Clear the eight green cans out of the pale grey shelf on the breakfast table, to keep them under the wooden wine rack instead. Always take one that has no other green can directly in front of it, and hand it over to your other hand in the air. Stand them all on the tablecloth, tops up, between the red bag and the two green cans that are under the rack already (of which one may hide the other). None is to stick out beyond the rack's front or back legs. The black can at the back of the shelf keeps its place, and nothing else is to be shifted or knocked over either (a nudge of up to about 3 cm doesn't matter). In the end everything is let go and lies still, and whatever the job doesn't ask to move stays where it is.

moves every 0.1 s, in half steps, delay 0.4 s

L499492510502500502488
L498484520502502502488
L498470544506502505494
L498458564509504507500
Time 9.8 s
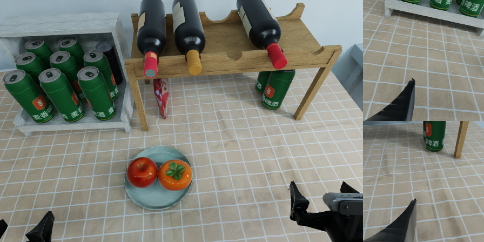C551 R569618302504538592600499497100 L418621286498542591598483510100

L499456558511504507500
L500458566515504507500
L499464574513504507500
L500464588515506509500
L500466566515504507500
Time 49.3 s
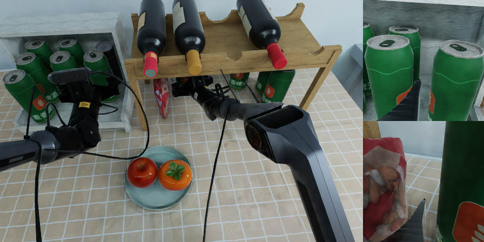C551 R496636411458527587590499544081 L437600375486510599599497514089

R504506502 L502510496
R502506502 L502510496
R502506502 L500510496
R502506500 L502508498
R502506500 L502508498
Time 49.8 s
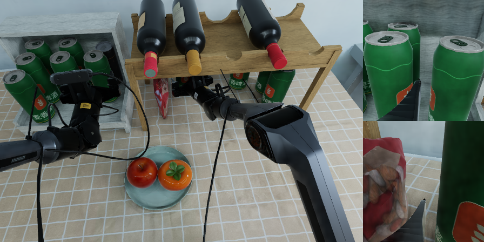C551 R496636411458527587590499543081 L438602375486511598599498514089

R502504502 L502508498
R502504502 L502508498
R502504502 L502508498
R502506500 L502508498
R502506500 L500506498
R502504500 L500504498
R502504500
R502504500
R502504500
R507500491 L499504510
R512494481 L498506520
R522486456 L496512544
R528470440 L494512562
R523468452506500503500 L491506551
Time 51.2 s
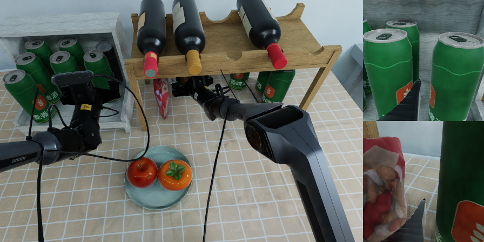C551 R497637411459528587590500543081 L438603375487512598599499513089

R516468455508498503500 L494504544
R512474455506496503500 L495500536
R512476453506494503500 L495500534
R508476459506494503500 L495500530
R503478466506494503500 L496498524
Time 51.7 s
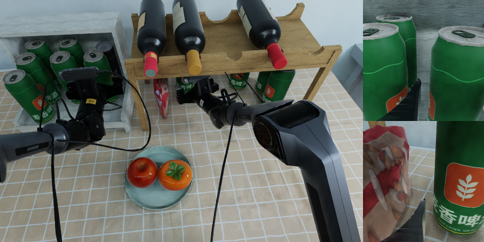C551 R501636402459530586590500543081 L438607383487513598599500513089

R500480474504494502500 L496496520
R500484480504494502500 L495494516
R498484480504494500500 L495494516
R498484480504494500500 L495494514
R498486480504494500500 L497494514
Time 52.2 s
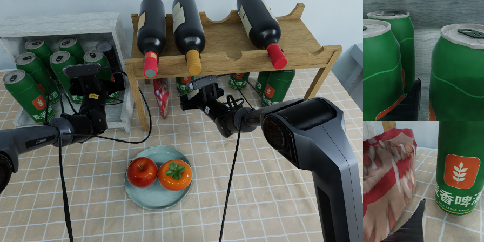C551 R503634394457528586589500545081 L437608388487513598599500513089

R498486482504494502500 L497494514
R497486486504496502500 L497494512
R497486492 L495494510500500500462
R498488496 L495492508500500500462
R498488498 L495492506500500500476
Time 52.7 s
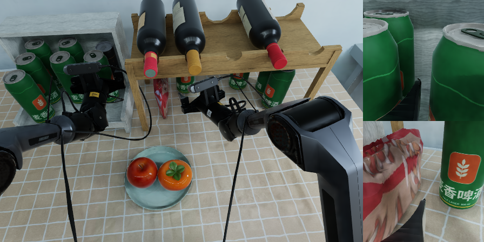C551 R503633390455528585588500547081 L437609390487513598599499513089

R498490498 L500492504500500500486
R496490498 L502492504500500500486
R496490498 L502492504502500500486
R498490498 L500492504
R498490498 L500492504
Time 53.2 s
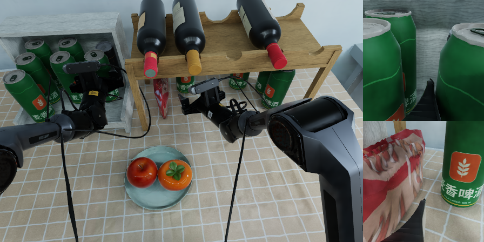C551 R503632389454527584588500548081 L436609391487513598599499513065

R498490498 L500492504
R498490498 L500492502
R498490498 L500492502
R498490498 L500492502
R498490498 L500494504
R498494498 L500494504
L500494502
L498494502
L498494502
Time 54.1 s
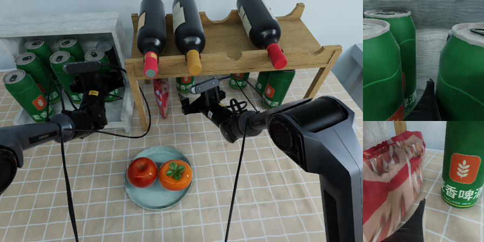C551 R503632389454527585588500548081 L436609391487514598599499513065

L498494502
L500494502
R499496494502498500500 L502462504508500501490
R499494486502496500500 L501432508516500502490
R500492482 L501406510524500502490
R500492484502496500500 L499400510526498500490
R497490466502490502500 L496376496528500501490
R495488445504484502500 L496354482528500503490
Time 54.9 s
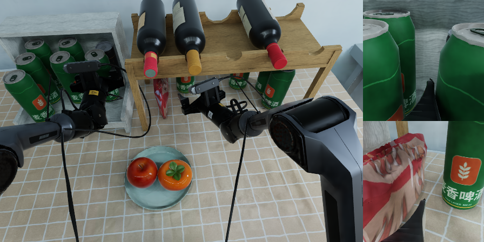C551 R503631388453526584587500549081 L436609391487514598599500513065

R497490445502486502500 L494352475528500501490
R495482443502484502500 L500358454526510500490
R496476439502480502500 L506372434522518498490
R494472433502478502500 L513386423518524498490
R492468431502476500517 L524398420518528496490
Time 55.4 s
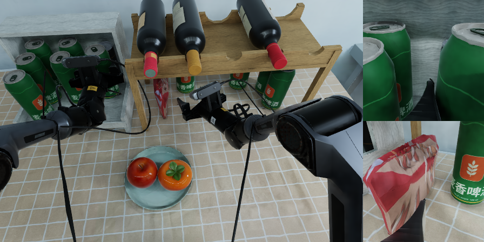C551 R502629380447524581584500555081 L438603391490513599599500510065

R488464433500476500517 L530406418520530496490
R488460437500476500509 L536410419521532494490
R480464436498476498500 L542416420521532494490
R474468437498478498500 L544418420521532494490
R470474437498480498500 L546420422521532494490
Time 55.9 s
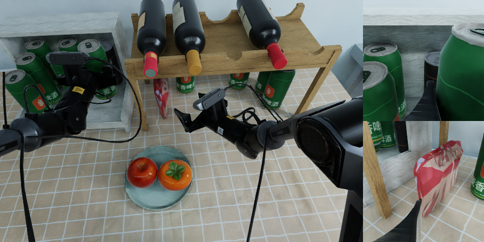C551 R500623367435523573575501567093 L442594378505513599600500495065

R462480438496480496500 L549422424521534492490
R456482438495480493500 L553422425521536490490
R455482442495480493500 L553424427521536490490
R455484442495482493500 L559422427521536488490
R453484443495482493500 L563420428521538488490
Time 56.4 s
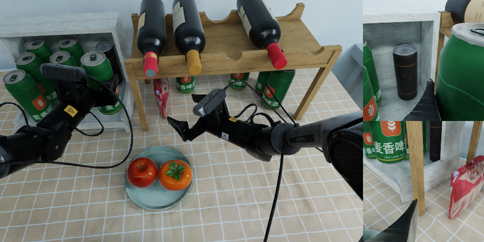C551 R496614353424521561563501578098 L450592362527515595596500473065

R455486446497484494500 L565422432521536486490
R460488454497486494500 L574424437519538486490
R463488462497488494500 L586424442519540486490
R469488469497490494500 L587426446517540486490
R476488480498492496500 L593424451517540486490
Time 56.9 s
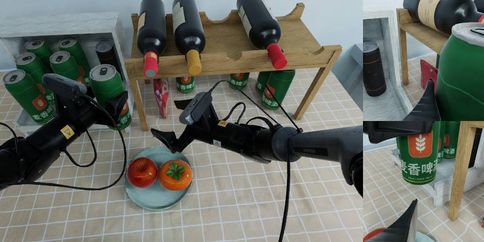C551 R486608341416523549550501587098 L460591349547516587588499452065

R481490486500494496500 L596422457517538486490
R485492493 L594422463518536484490
R490494499 L581430469514532483490
R495496506 L569438472512526483490
R499498510500502498460 L546440480511518485490
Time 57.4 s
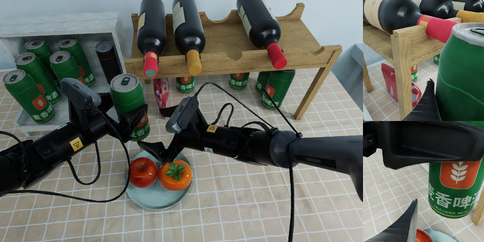C551 R479606332412526539541501591098 L475589340566515573575498433065

R499498510500502498460 L530440485511512485490
R493496505502500500465 L519438490514508483490
R485492493504496502484 L515436493514506483490
R485492491504496502485 L515436493514506483490
R485492491504494502485 L515436493514506483490
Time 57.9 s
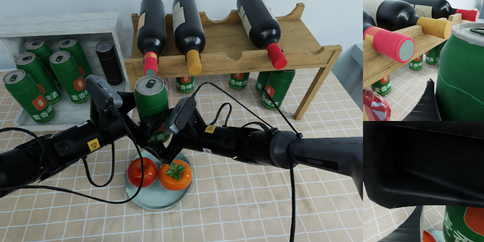C551 R479605332413528540542501591075 L487588335577515563564498423065

R500474496505498507490 L505464484509506489535
R516454500507502511490 L496490474505506494535
R522444504509504515490 L491508471500506498525
R542440520512514517490 L466522473498500502506
R561448534512522517490 L450516475498496502500
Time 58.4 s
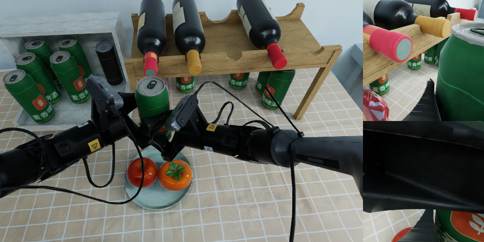C551 R480606333413529541543502590066 L487588335577514562563498422070

R571458539511526515490 L440506476500494500500
R572464543513528515490 L431504485500488498500
R572466543515528515490 L422506493500484496500
R574470543514528517490 L416508500500480496500
R553462535515520515490 L440504500500486498500
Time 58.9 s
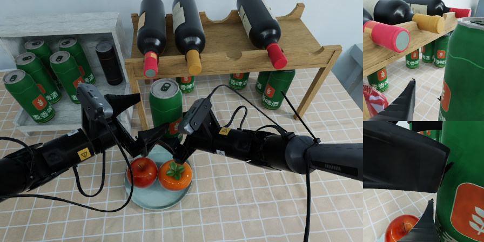C551 R488607333416530546549502587066 L482589331578513562562498422099

R541476538517522516490 L439506504500484498500
R536492542519524516490 L431508510502482498500
R540508546519528514490 L418512514502478498500
R532498541515524511490 L441506508502484498500
R527496555515524511490 L441506510500482498489
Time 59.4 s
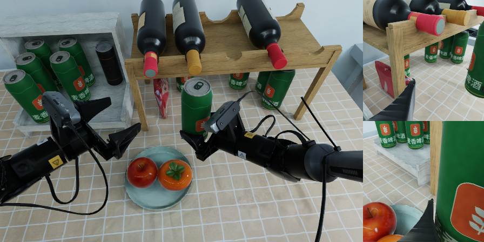C551 R503611338426529560563502577066 L467590332570513570571498430099

R522498568517526512490 L434506514500480498489
R523506580517530510490 L420510519500476498494
R517492572517524510490 L439506512502480496500
R514478582519524510490 L438510514500480496500
R511468591519524510490 L428514519500478496500
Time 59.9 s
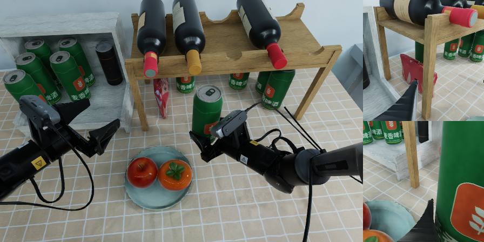C551 R509620343435528570574502567066 L454593335560514579579498439092

R512466606519528508490 L415518524498474496500
R510462583517522508490 L438516516498480496500
R510458583518520506490 L440514516500480496500
R510454589516520505490 L434514518500480498500
R510448603518522506490 L422516523500476498500
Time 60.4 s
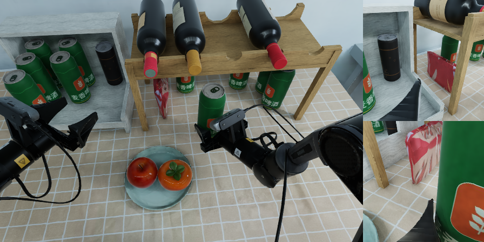C551 R514628356448529580584502554066 L439594339548512587588499452089

R510446587517520508490 L436512518500480498500
R514444588518520506490 L436508520502480496500
R515444594518522506490 L430508521502478496500
R516440606518524506490 L419510525502474496500
R516440590517520508490 L434506520502478498500
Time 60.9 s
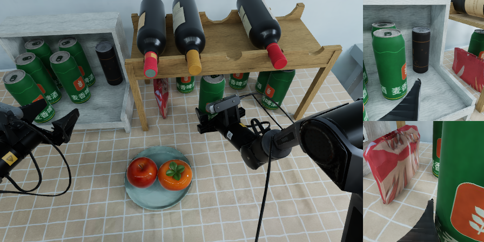C551 R515629371458528586590500543066 L426597343535513593594499465089

R516438590518520506490 L434506520502478498500
R517438594520520506490 L430508521502478498500
R516434604520522506490 L419510525502474498500
R516434586520518506490 L434508518502480498500
R518432586520518506490 L440506516502482498500
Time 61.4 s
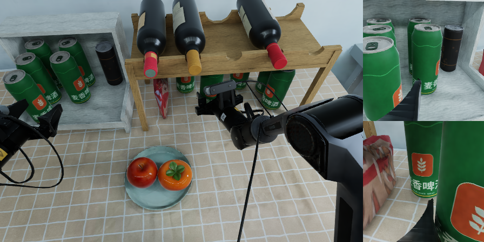C551 R517629385469527591595500532066 L412599347521513597598498479089

R519430592520520506490 L440508516500482498500
R518428602522522504490 L438508518500480498500
R519430596520522504490 L444508515500482498500
R520432588520520504490 L453510512500484498500
R519462558514514505490 L469508505500488498500
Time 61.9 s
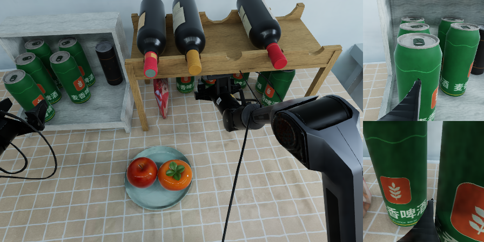C551 R519629401479526594598499522066 L400601352509513599600498492089

R515482532508510503490 L480506502500492500500
R513494515506506503490 L488504499
R509490511506504503490 L492502499
R507478513510504503490 L492502499
R507462513512504505490 L494502499
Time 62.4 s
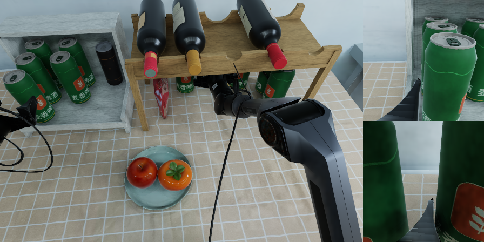C551 R521631414489526596599498512066 L392602354500512599600498501089

R505462513512504503517 L492502497
R505470511512504503517 L492504497
R503476508510504503512 L494504497
R502494502 L494502499
R498504500500502502500 L494504497
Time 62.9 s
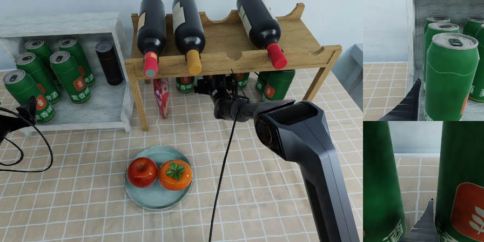C551 R522638413490531595599498511067 L391602355499512599600499501089

R500512498498502502500 L494504497
R500518496 L494504499
R500516498 L494504497
R500516498 L494502497
R500514498 L494502497
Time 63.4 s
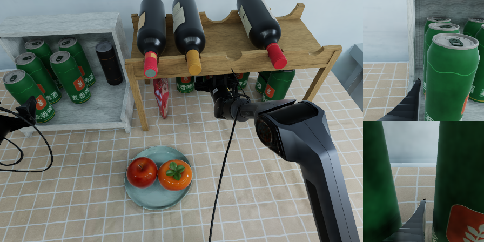C551 R522635414491526596600498510081 L391602355499512599600499501089

R500514498 L494502497
R502514498 L494502497
R502514498 L494504497
R502514498 L494504499
R502514498 L496504498
R500514498 L498504498
R500512498 L498504498
R500508500 L498504498
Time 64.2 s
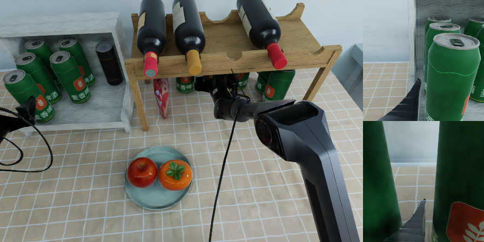C551 R522635414491526596600498509081 L391602355498512599600499502089

R500504500 L498504498
R500504500 L498504498
R500504500 L498504498
hold
hold
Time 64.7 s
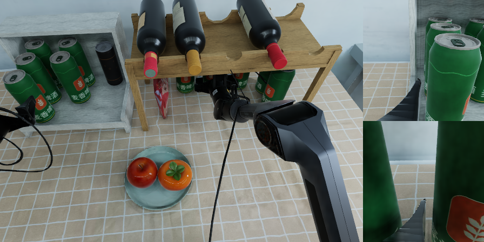C551 R523636414492527596600499509081 L391602355498512599600498502089

hold
hold
hold
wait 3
R501494488 L499502512
R502490476 L500504522
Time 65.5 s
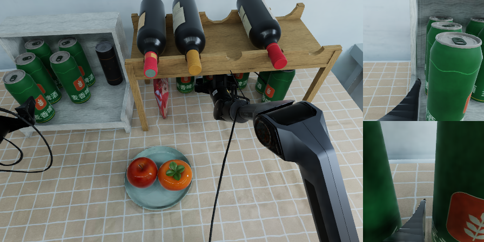C551 R523637414492527596600499509081 L390603354498512599600498502089

R505482450 L498508544
R506470432 L498508562
R503468444 L503506555
R495470447504494500500 L504504545
R489474451504490500500 L505502537
R489476451504488500500 L505500537
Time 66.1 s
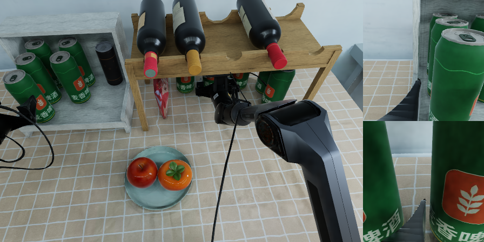C551 R524638408493529595600499508081 L389605358497513599600498504089

R488478457504490500500 L505498533
R489478465504492498500 L506498527
R490480475504494498500 L504496520
R490482481504492500500 L504496516
R490484483504492500500 L504494516
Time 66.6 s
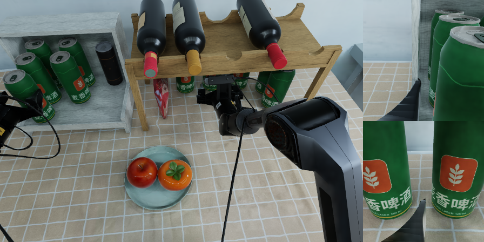C551 R523634397489529595599500511081 L388607366497513599600498504089

R490486481504492500500 L506494517
R490486481504492500500 L506494517
R490486481504492500500 L506494517
R491486485504494500500 L507494513500502500500
R493486491504496498500 L507492511500502500462
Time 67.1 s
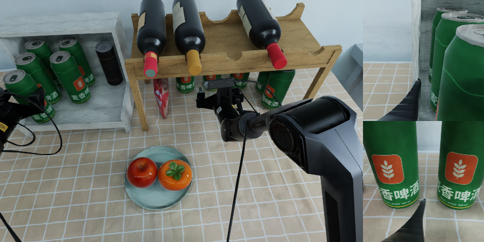C551 R522633393486528595599500515081 L388608369497513599600498504089

R494486495 L507492509500502500462
R496488498 L507492507502502500476
R498488498 L506492505502502500486
R498490498 L506492505502502500486
R498490498 L506492505502502500486
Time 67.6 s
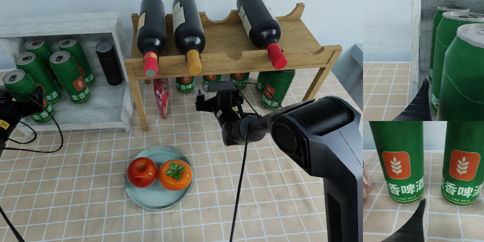C551 R521632390483528595598500517081 L388609370497514599600498504070

R498490498 L506492505
R498490498 L504492504
R498490498 L504492504
R498490500 L502494504
R498494500 L502492504
L502492504
L502494504
L502494504
L502492504
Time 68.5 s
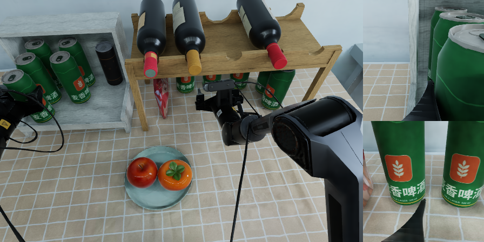C551 R520631390483527595598500518081 L389609371497514599600498503065

L502492504
L504494504
L504494504
L502494504
R497496494500498500500 L501462508508500499490
R495494487502496500500 L499432512516500500490
R492492483502494502500 L499404514524500500490
R491492485502494502500 L499398514526502502490
R479490466502486502500 L512374503526504502490
R469488447502480502500 L523350494528508503490
R472490457500482504500 L523358494528508503490
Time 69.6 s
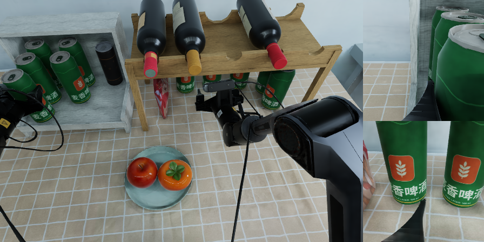C551 R520630389482526595598498520081 L388609371497515599600498504065

R479494472500488504500 L522374498528508505490
R477490470500486504500 L543392488524514504490
R472484457500482502500 L567398476522520502490
R463480446500476502500 L587396468522524502490
R470484457500480502500 L577404475522522502490
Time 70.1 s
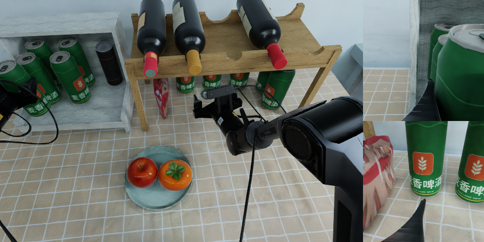C551 R516628381472525593596498529081 L389600371497513599600497504065

R470482459500480502500 L581412475522522502490
R468480459498480502500 L585420472520524500490
R464476452498476502500 L596424467518526500490
R470482461496480502500 L581424471520524500490
R470488459494480499518 L583424472520524500490
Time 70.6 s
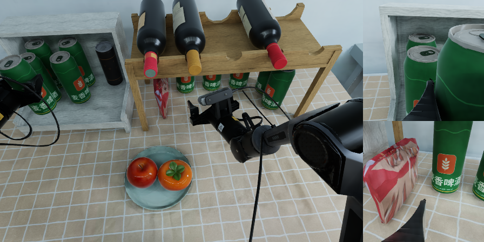C551 R511625373460525588591498542081 L399594367506513599600497494065

R468488455494480499518 L587424470520526498490
R464486450494476499510 L598424465520528496490
R470490461494480499500 L583426472522524496490
R470492461494480499500 L583428470522524496490
R466492457494480497500 L587426468522526496490
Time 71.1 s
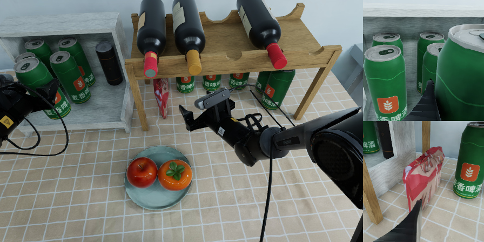C551 R505619365447523582584499555093 L413593361518514597598497482065

R463490450494478497500 L598426465522528496490
R470492459494482497500 L585426470522526496490
R468494459494482497500 L585426470521526494490
R466492457492480497500 L588426466521526494490
R461490450492476497500 L596426461521528492490
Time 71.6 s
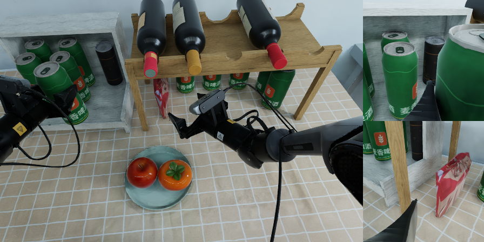C551 R498614356435523572574499567098 L428592356531515594595497469065

R470494461494482497500 L581430468519524494490
R467492463494482497500 L579432467519524492490
R466490461496480498500 L584432466519524492490
R460486456496478498500 L592432462517526492490
R467486467496482498500 L577432467517522492490
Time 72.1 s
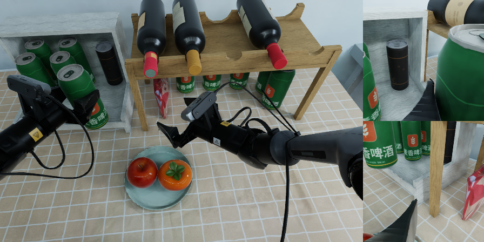C551 R490610346424524561562499578098 L444591350545514588589497455065

R470486473498486498500 L575430467517522492490
R472486477498488498500 L581430468517524490490
R470484475498486500500 L592428462517528490490
R478486482498490500500 L577426469519524490490
R483490488498494500500 L579426471519524488490
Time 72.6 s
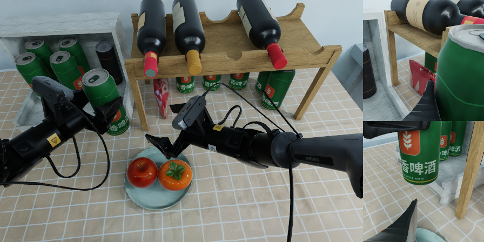C551 R484608337416526548550500587098 L459590345557514581582497443065

R487492493498496500500 L583430472517526488490
R486492495498496500500 L593432471515530487490
R490494499 L574434477515524487490
R494494503 L566436478513522487490
R497496508 L562438480513520487490
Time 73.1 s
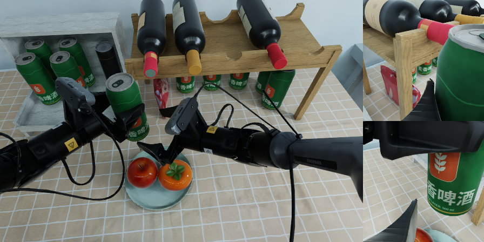C551 R479606332412526540542500591098 L473588339567514573574497432066

R497496510498504500460 L546438482513516487490
R497498510498504500460 L529440487513512487490
R495496506498502500465 L517438492513508487490
R487492493500496502483 L515436493515506485490
R485492491500496502485 L515436495515506485490
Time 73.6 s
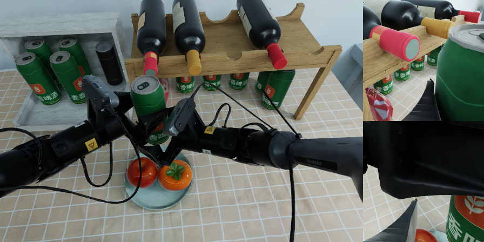C551 R478605330411527538540500592092 L486588336576513564564497424066

R487492493500496502485 L515434493515506487490
R487492491500496502485 L515436495515506485490
R500472496503500506490 L505462484511506491535
R516454502505504513490 L494490475506506497535
R522442506507506515490 L490506473504506500525
R540438522508514519490 L468520475500500504506
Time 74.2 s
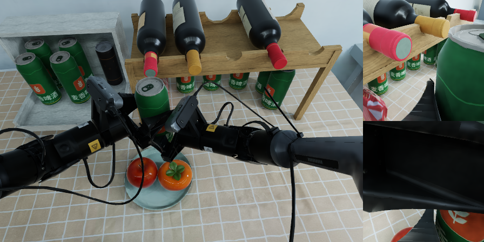C551 R480606333413528541543501590065 L487588335577514562563496423066

R559446534510522517490 L450512481502494504500
R567458536508526517490 L445500483504492502500
R570464541510528517490 L438498498504486500500
R572466543512530517490 L432502514504482498500
R574466545514532517490 L425506525504476498500
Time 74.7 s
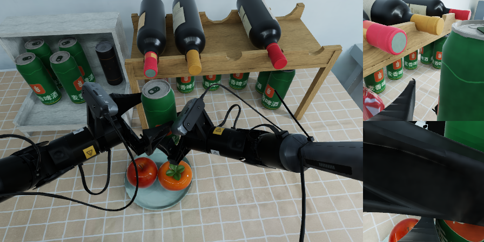C551 R485606332415530543545500589065 L485589332578513561562496422099

R551460537514524517490 L446500517504482498500
R539470538514526517490 L445500525504480498500
R533482537514526517490 L441500533504476498500
R538496542516530518490 L428504543504472498500
R527490535515524515490 L447506531502478498500
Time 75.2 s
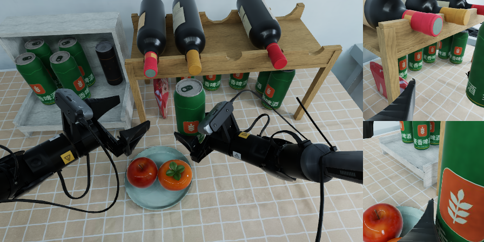C551 R500611337425530559561500579065 L471591334570514571571497430099

R520494548515526513490 L447512533500478500489
R514500562515530513490 L442514539500476500489
R515512572515534511490 L431518550500470500494
R514506588515536511490 L424518555500466500500
R511492599517536510490 L422514557502466500500
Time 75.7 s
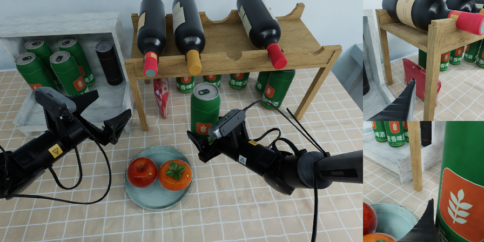C551 R508617341435528571573500568065 L459592341557512581582498443097

R506482607519536510490 L422512557502466500500
R502468581519526512490 L446508539502476500500
R502456581517524512490 L448506539502478500500
R502446591517524510490 L444508543502476500500
R498442604517526508490 L433510550502470500500
